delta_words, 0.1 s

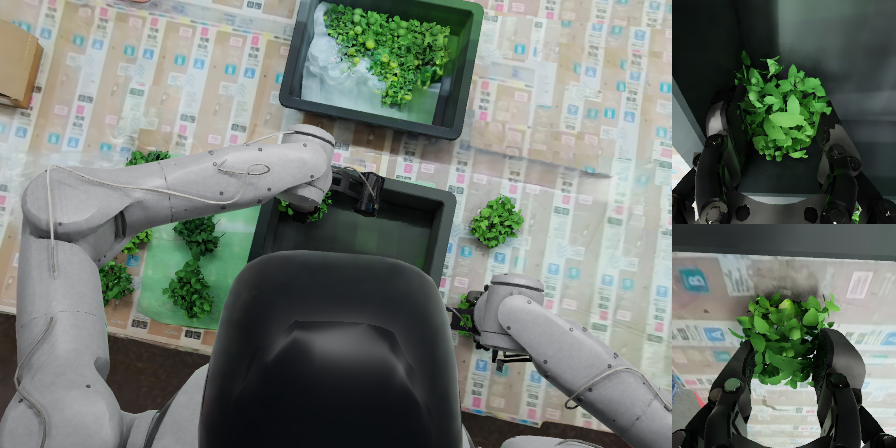R 243 1234 40, 0 100 0, 17 0 99, 48. L -48 1224 242, 0 100 0, -23 0 -97, 54. Camera 1276, 0 99 16, 100 0 0

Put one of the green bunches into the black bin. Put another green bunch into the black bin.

R up 28 away 1 tipaway 0 close 43 L right 1 up 26 tipaway 0 close 1
